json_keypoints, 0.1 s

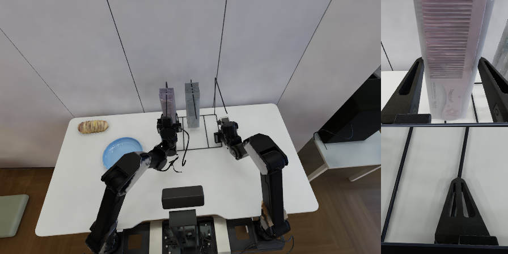R 468 -199 15, 79 16 -59, 18 -98 -2, 0. L 482 53 158, 100 0 -3, 0 -100 0, 60. Camera -91 -18 903, 56 -3 -83, -7 -100 -2
{"right": {"points": [373.1, -217.2, 85.3, 466.6, -188.7, 15.0, 470.2, -208.4, 14.6]}, "left": {"points": [362.4, 52.9, 162.2, 482.3, 12.6, 158.1, 482.4, 92.9, 158.0]}}

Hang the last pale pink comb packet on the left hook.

{"right": {"points": [365.8, -220.3, 67.4, 453.1, -193.7, -11.2, 456.6, -213.4, -11.4]}, "left": {"points": [364.5, 52.9, 160.8, 484.4, 33.4, 156.2, 484.4, 72.4, 156.2]}}
